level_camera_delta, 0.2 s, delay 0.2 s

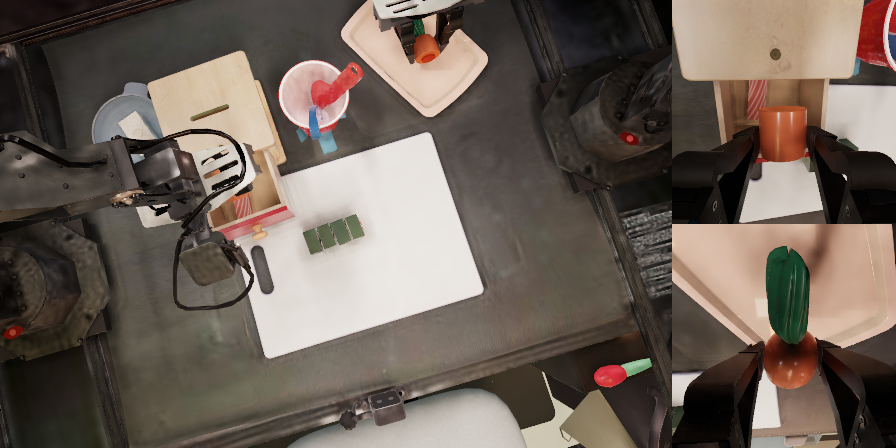R 120 637 341, 8 96 -27, 96 0 28, 38. L -157 568 113, 18 98 12, 92 -21 34, 34. Camera 702, -3 99 11, 100 3 0

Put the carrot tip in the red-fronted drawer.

R498504501499501499462 L500503499499500501466
